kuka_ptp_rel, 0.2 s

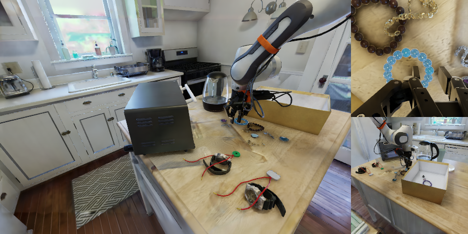R joints -9 33 -6 -109 4 141 18, 611 -153 12, 0 0 -100, 56 83 0, 32. Camera 302 467 382, 71 -53 -47, -63 -78 -6

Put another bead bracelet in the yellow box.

PTP_REL {A1 -0.02, A2 -0.05, A3 0.04, A4 -0.01, A5 -0.04, A6 -0.02, A7 0.03}
GRIP(32.0)
